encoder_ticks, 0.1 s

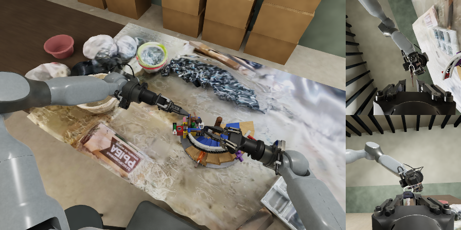R joints 11 39 -61 79 91 18 -69, 488 -2 315, -10 98 15, 99 11 -2, 23. L joints 120 43 -58 -84 43 -31 -70, 502 89 338, -1 -100 -5, 35 5 -93, 24. Camera 135 -39 949, 47 23 -85, 44 -90 0
2175,2487,1352,2944,3078,2256,1267,23,3411,2543,1392,1087,2535,1693,1256,24

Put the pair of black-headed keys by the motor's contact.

2177,2487,1354,2944,3080,2257,1266,0,3412,2543,1392,1087,2535,1693,1256,23
